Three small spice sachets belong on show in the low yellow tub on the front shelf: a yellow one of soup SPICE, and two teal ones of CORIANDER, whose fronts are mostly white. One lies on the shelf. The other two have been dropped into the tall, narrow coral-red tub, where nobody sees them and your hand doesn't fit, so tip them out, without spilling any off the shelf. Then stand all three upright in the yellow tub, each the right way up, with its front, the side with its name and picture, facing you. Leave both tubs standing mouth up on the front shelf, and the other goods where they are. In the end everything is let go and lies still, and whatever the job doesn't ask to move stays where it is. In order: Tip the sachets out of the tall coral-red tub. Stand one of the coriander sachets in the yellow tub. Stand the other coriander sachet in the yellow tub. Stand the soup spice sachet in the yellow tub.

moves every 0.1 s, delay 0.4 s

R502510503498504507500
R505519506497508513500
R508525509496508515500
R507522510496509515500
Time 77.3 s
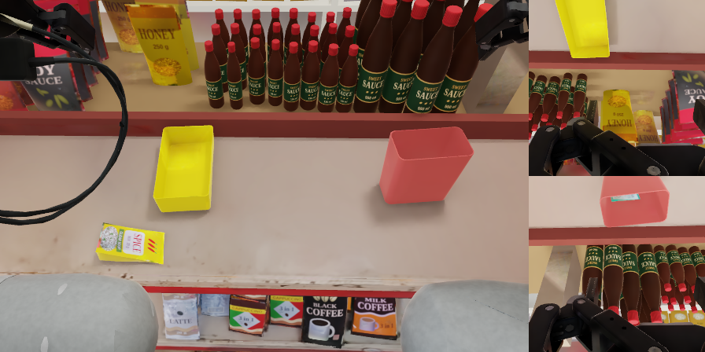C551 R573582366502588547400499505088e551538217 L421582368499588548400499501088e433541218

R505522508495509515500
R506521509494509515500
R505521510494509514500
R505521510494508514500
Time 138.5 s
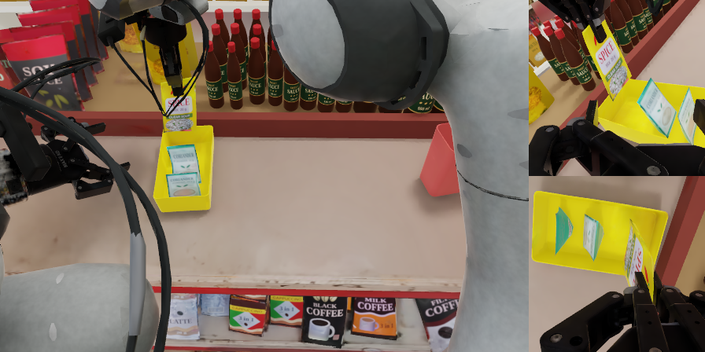C551 R447634413500600495479504598008e519536323 L425636380569531565556534424088e422513291

R499511499
R499508499
R499508499
R499512499
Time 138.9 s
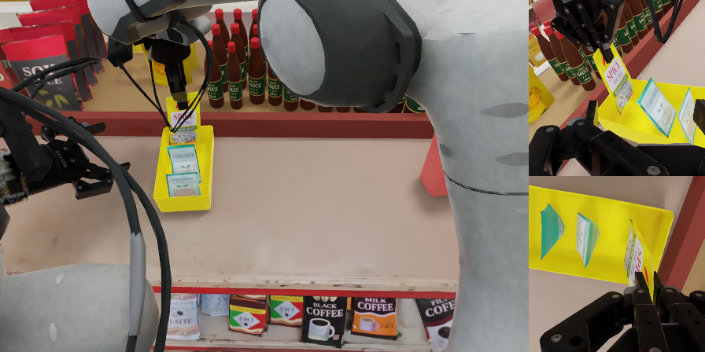C551 R448644414501600495478505598008e517540326 L425636380569531565556534424088e422513291

R499511499
R500504498
R500502498
R500504499
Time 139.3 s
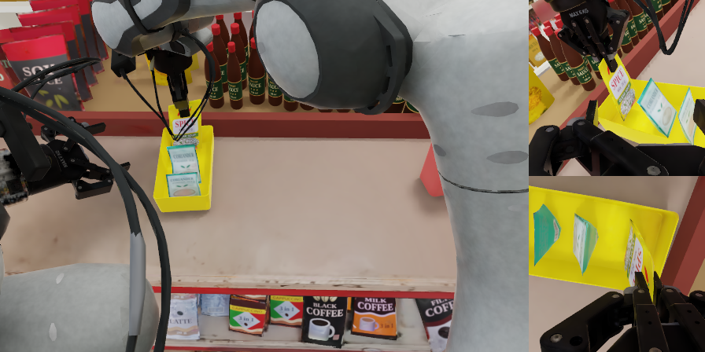C551 R448649414501600495478505598008e516541327 L425636380569531565556534424088e422513291

R499506499
R499504499
R499503499
R499504499
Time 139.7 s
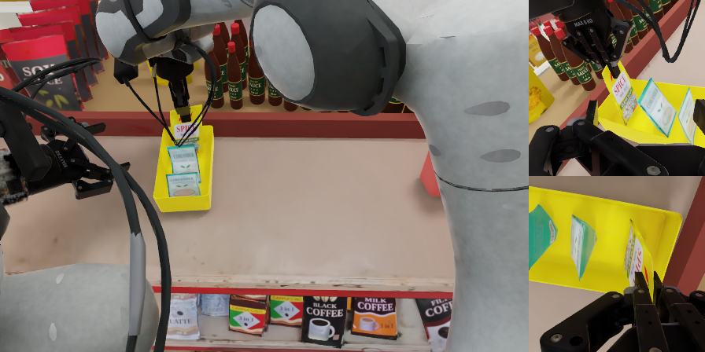C551 R448652413501600495478505598008e516542328 L425636380569531565556534424088e422513291

R499504499
hold
R500499499
R500499498
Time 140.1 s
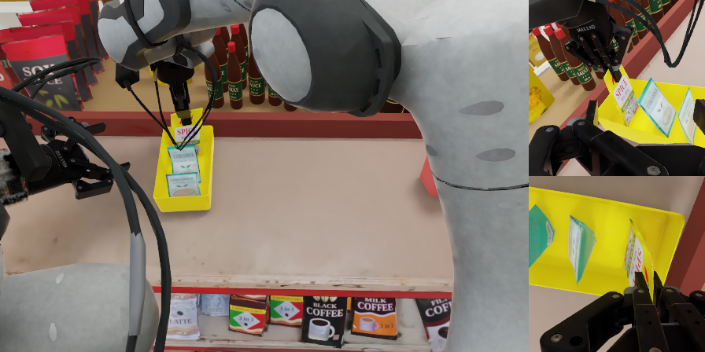C551 R448655414501600495478505598008e515543328 L425636380569531565556534424088e422513291

hold
hold
hold
hold
hold
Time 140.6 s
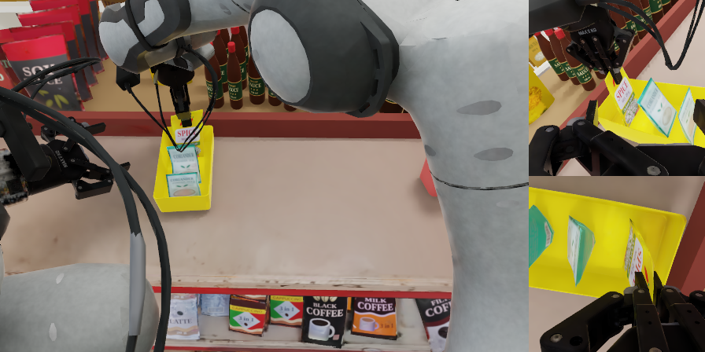C551 R447655413500600496478504597008e515543329 L425636380569531565556534424088e422513291

R500499500500500500540
R500499500500500500540
R500485501500500500540
R500470501500500500540
R500456501500500500533
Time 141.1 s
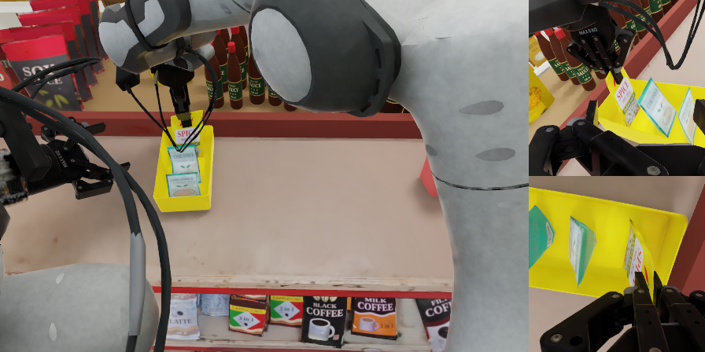C551 R448655413501600496478504598010e516543328 L425636380569531565556534424088e422513291

R500454501500500500525
R500456501500500500516
R500456501499500500508
R500474501
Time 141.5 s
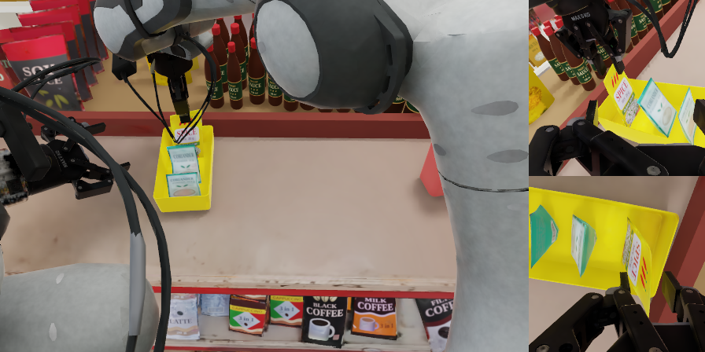C551 R447644414500600496478504598044e517540326 L425636380569531565556534424088e422513291

R499493501
R498506500
R498502501
hold
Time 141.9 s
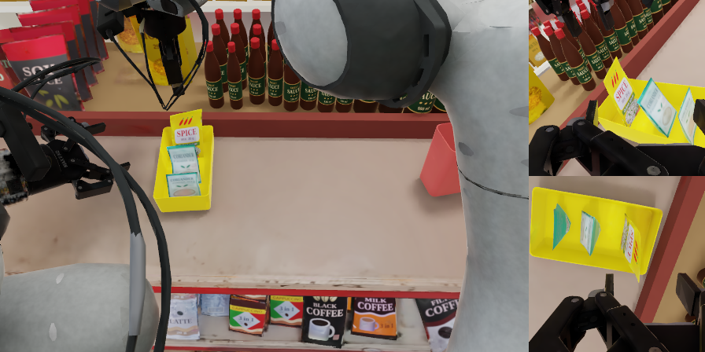C551 R448628414500600496478504598061e520536324 L425636380569531565556534424088e422513291

hold
hold
hold
hold
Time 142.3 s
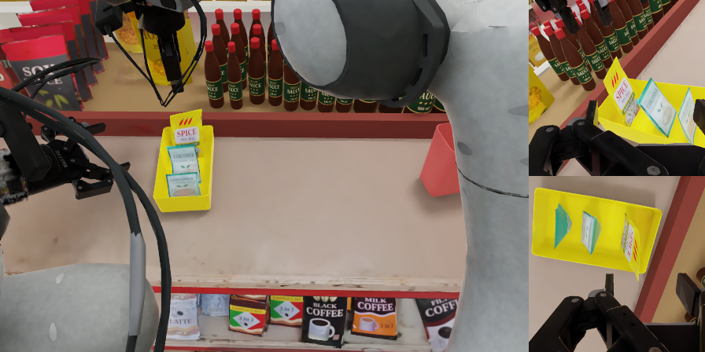C551 R447628414500600496478504598061e519536324 L425636380569531565556534424088e422513291

hold
hold
hold
hold
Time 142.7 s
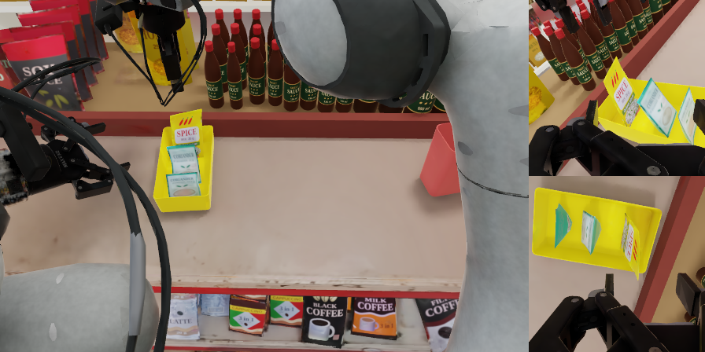C551 R447628414500600496478504598061e520536324 L425636380569531565556534424088e422513291

hold
hold
hold
hold
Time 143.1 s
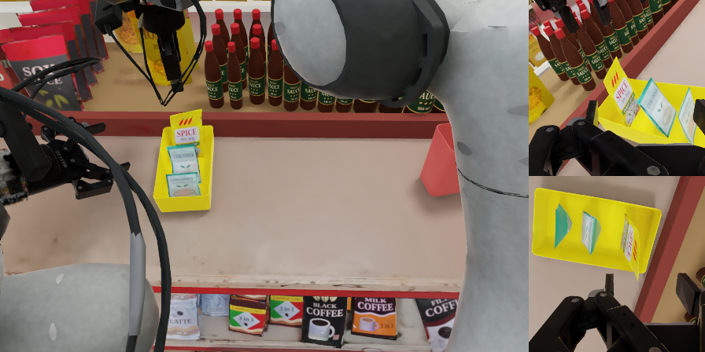C551 R447628414500600496478504598061e519536324 L425636380569531565556534424088e422513291

hold
hold
hold
hold
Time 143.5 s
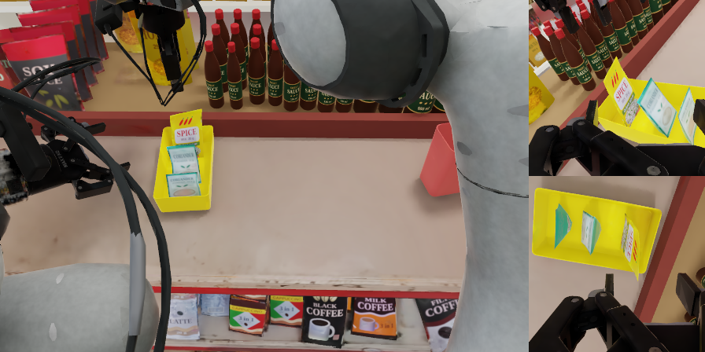C551 R447628414500600496478504598061e519536324 L425636380569531565556534424088e422513291

done
